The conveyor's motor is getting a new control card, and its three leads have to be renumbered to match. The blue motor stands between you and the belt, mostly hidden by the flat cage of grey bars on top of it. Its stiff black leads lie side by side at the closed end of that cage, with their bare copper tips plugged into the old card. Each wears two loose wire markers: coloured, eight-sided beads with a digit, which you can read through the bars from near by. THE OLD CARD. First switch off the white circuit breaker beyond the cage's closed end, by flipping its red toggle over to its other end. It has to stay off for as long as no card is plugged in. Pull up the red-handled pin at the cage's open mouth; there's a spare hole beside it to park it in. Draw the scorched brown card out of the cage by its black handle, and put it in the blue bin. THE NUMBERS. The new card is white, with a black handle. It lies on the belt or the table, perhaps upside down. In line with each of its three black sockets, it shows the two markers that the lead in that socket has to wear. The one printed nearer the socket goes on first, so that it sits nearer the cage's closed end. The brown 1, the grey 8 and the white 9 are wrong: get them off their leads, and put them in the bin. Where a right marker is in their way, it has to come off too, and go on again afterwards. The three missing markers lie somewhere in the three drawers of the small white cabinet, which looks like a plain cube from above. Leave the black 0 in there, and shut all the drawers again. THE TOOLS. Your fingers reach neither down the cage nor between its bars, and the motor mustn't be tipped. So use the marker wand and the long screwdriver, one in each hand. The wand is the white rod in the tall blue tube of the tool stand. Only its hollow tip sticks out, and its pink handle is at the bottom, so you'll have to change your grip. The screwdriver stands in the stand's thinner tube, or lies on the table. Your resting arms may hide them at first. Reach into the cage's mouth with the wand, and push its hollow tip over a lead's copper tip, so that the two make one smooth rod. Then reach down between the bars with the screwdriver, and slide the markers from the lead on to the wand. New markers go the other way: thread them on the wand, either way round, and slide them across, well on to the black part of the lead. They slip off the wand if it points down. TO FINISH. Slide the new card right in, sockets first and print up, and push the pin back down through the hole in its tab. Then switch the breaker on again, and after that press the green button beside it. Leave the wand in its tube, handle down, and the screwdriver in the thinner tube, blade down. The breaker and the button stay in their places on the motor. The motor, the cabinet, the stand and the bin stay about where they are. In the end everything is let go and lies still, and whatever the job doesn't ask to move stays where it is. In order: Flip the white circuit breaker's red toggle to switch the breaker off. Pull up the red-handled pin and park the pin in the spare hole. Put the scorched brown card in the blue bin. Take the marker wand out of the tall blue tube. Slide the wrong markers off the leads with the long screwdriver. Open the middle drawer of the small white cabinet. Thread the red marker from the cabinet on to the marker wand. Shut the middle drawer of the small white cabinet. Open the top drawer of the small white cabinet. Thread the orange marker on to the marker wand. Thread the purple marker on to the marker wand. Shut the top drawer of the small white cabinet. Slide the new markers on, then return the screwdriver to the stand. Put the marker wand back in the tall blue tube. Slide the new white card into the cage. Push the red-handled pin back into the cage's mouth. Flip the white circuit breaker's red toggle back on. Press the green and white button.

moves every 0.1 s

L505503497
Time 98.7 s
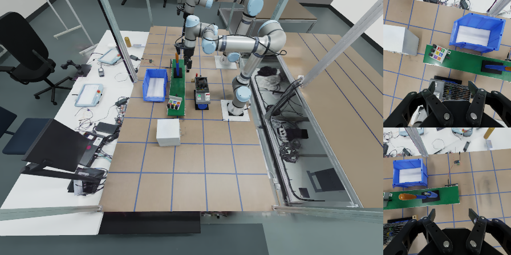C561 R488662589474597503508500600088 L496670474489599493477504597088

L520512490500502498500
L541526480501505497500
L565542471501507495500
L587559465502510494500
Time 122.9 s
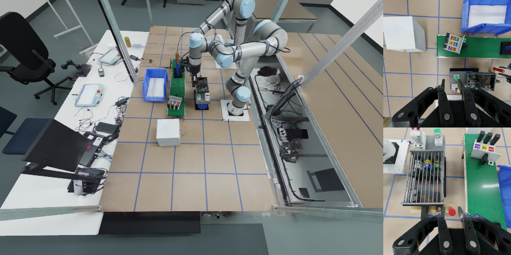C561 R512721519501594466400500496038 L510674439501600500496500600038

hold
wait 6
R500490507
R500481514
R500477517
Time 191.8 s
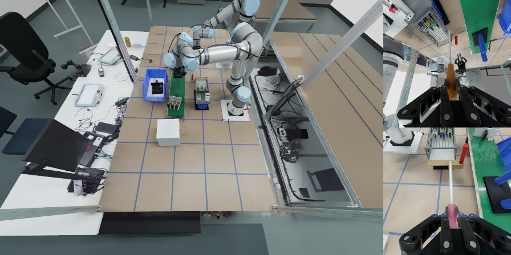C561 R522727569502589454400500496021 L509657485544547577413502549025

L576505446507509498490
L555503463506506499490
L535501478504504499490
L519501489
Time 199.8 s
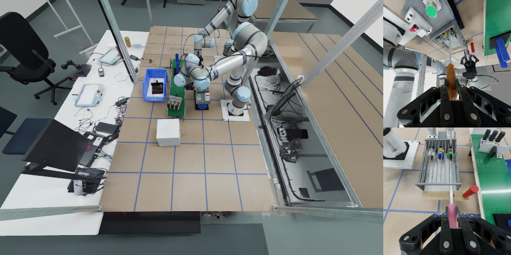C561 R524728531502589455400500496021 L525675474548542577416499554025

R500500497 L499504500
R500500496 L499503500
R500500496 L499502500
R501500496
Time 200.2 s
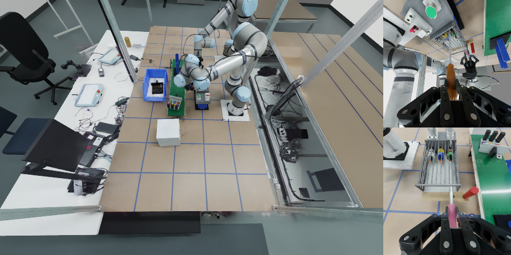C561 R524728531502589455400500496021 L525676474549542577416499554025

R501500496
R501500496
R500500497
R500500498
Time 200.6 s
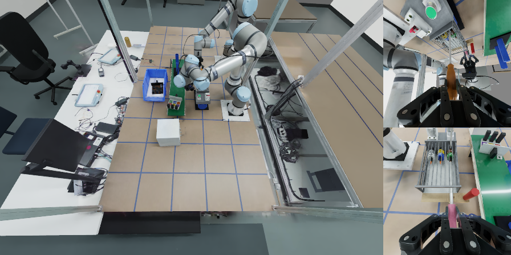C561 R524728530502589455400500496020 L525676474549541577416499554025

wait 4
L500500503
L500500505
L500500509
R500500500501500500490 L500500513
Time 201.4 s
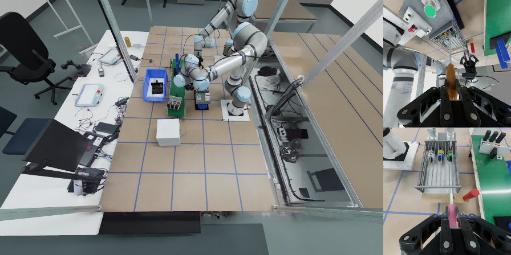C561 R524728529502589455400500496020 L525676474549541577416500554025

L500500515
L500499516
L499499517
L499499517
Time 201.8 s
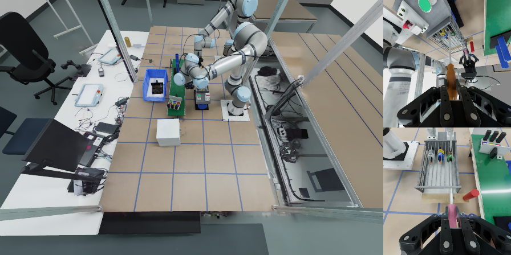C561 R524728529501589455400500496020 L525676478549541577416500554025

L499499517
R500501500501500500490 L499500517
L500500517
L500500517
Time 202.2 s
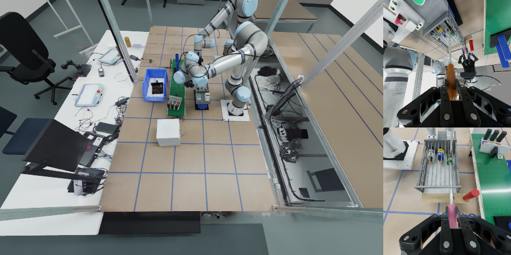C561 R524728529502590456400500496020 L525676483549541577416500554025

L500499513
L500499512
L499499511
L499499511
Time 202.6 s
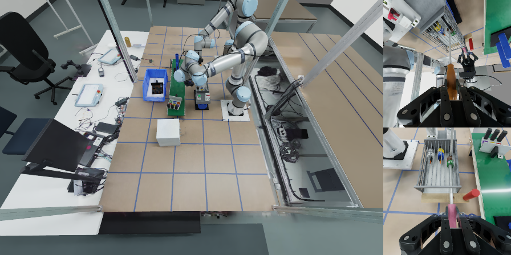C561 R524728529502590456400500496020 L525676485549541577416500554025

L499500511
L500500510
L500500510
L500499509
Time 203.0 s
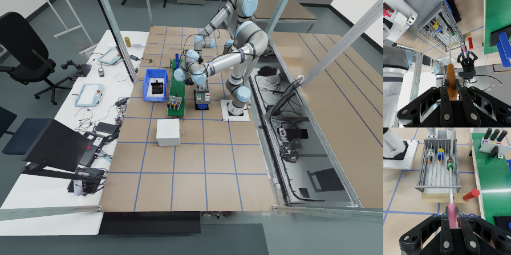C561 R524728529502590456400500496020 L525676488549541577416500554024

L500499508
L500499507
L500499506
L500500506
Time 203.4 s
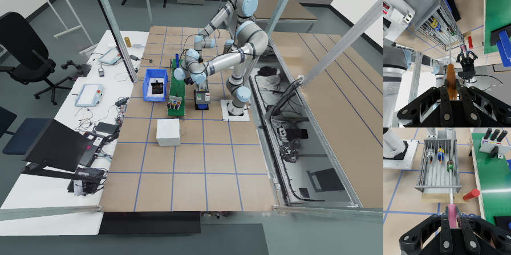C561 R524728529502590456400500496020 L525676490549541577416500554024

L500500506
L500500505
L500500504
L500499504
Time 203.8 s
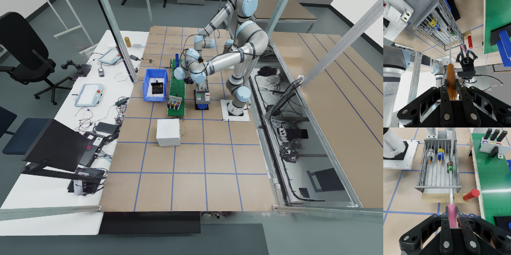C561 R524728529502590456400500496020 L524676491549541577416500554024

L500499504
L500499504
L500499504
L500500504
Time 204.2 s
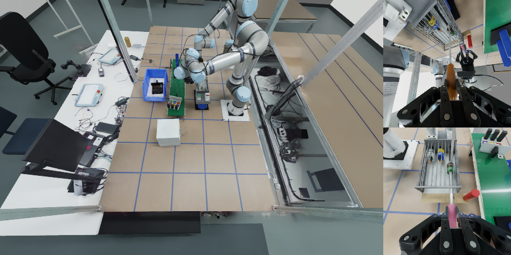C561 R524728529502590456400500496020 L524676492549541577416500554024

L500500504
L500500504
L500500503
L500500503
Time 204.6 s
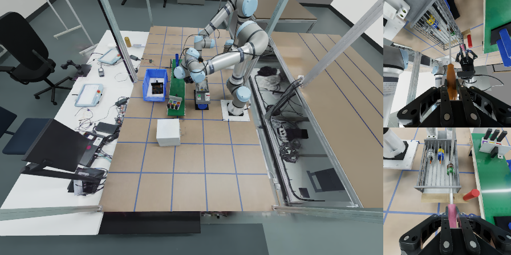C561 R524728529502590456400500496020 L524676493549541577416500554024

hold
hold
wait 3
L500496497
L500493495
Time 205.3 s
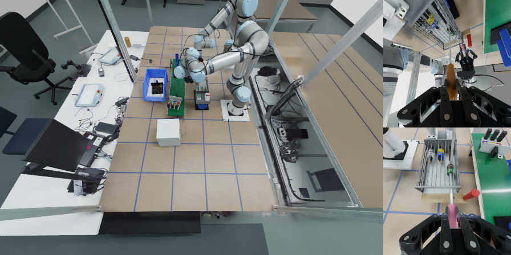C561 R524728529502590456400500496020 L524676494549541577416500554024

R500500503 L500488494
R500500506 L500483493
R500500507 L500482494
R500500510 L501482494
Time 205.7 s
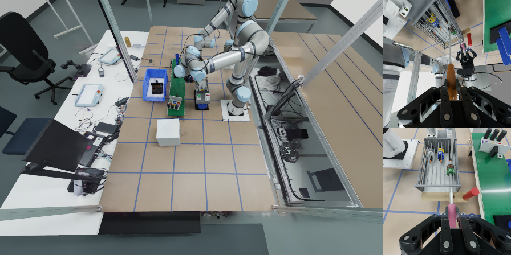C561 R524728530501590456400500496020 L524673492549541577416500554024

R500500512 L502483495
R500500513 L504487494
R501500514 L506491492
R502500512 L510494489
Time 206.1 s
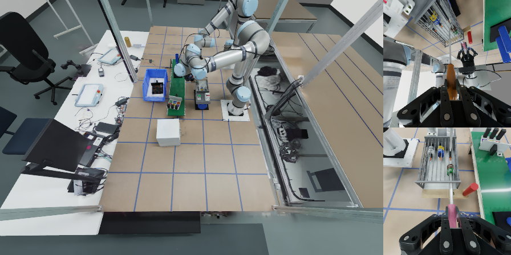C561 R524728533501590456400499496020 L525670491549541577416500554024

R504500510 L513497487
R508500507 L516499485
R511500504 L517500485
R513500502 L518500484
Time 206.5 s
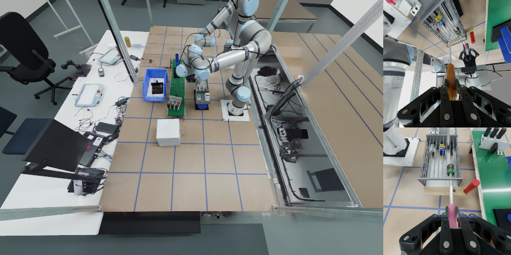C561 R525728535501590456400500496020 L529669488549542577416499554024

R515500501 L518500484
R515499500 L518500484
R516499500 L518500484
R516499500 L518500483
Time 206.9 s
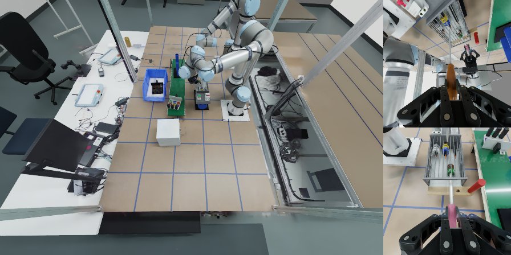C561 R528728536501590456400500496020 L533669484549542577416499554024

R516500500 L518500483
R512500500 L514500487
R512500500 L514500488
R511500500 L513501489
